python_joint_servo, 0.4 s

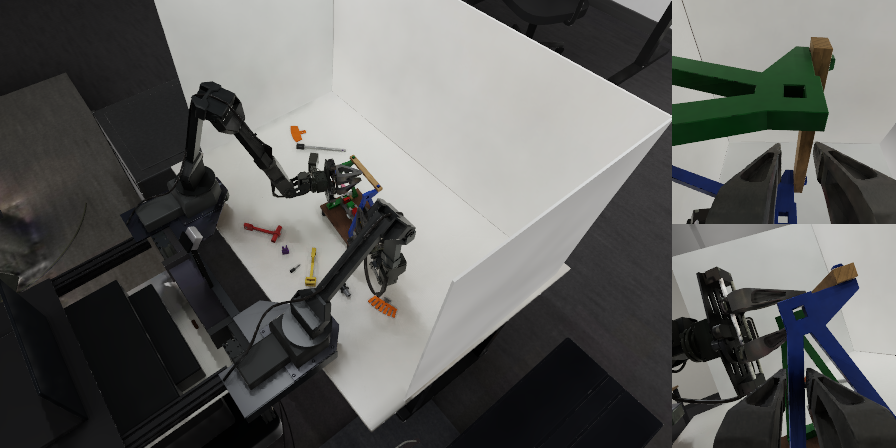R joints -1 47 39 109 109 -156, 335 -100 164, 28 89 35, 93 -16 -34, 12. L joints -53 19 42 -33 -64 -76, 377 -25 220, 93 -38 -3, 3 -2 100, 22. Camera -222 -696 1231, 36 46 -81, 79 -61 0
right.servo_j([-0.011, 0.815, 0.687, 1.897, 1.895, -2.722])
right.gripper.move(0.012)
left.servo_j([-0.923, 0.331, 0.733, -0.575, -1.114, -1.321])
left.gripper.move(0.022)

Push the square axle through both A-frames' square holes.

right.servo_j([-0.053, 0.829, 0.694, 1.848, 1.904, -2.743])
right.gripper.move(0.025)
left.servo_j([-0.968, 0.286, 0.811, -0.621, -1.167, -1.326])
